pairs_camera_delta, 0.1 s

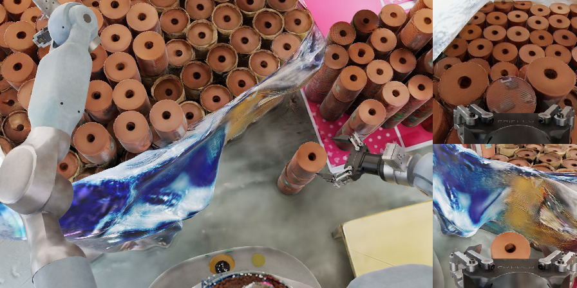R 272 31 1221, -66 -11 75, 42 -88 24, 99. L -422 -307 1243, -43 -22 87, 71 -68 18, 92. Camera 1631, 0 -26 -97

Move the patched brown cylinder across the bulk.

R: position x=+0 y=+0 z=+0 grip=+1 | L: position x=-1 y=+1 z=+0 rotation rx=-0.5 ry=+0.0 rz=+0.0 grip=-40
